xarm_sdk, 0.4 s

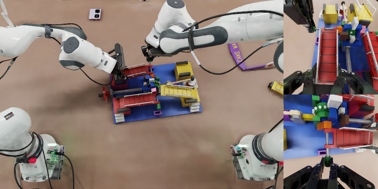R 454 -16 124, -10 25 -96, -14 95 26, 17. L 369 106 113, 9 -52 -85, -99 -15 -1, 52. Camera -94 15 1027, 35 1 -94, 1 -100 -1
right.set_servo_cartesian([453.6, -16.5, 124.2, 164.7, -3.6, -170.5])
right.set_gripper_position(168)
left.set_servo_cartesian([368.9, 106.0, 113.1, -179.5, -32.1, -81.4])
left.set_gripper_position(519)

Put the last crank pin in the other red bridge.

right.set_servo_cartesian([443.2, -18.6, 123.8, 164.8, -3.6, -170.3])
right.set_gripper_position(4)
left.set_servo_cartesian([368.9, 105.5, 113.3, -179.7, -32.5, -81.3])
left.set_gripper_position(118)
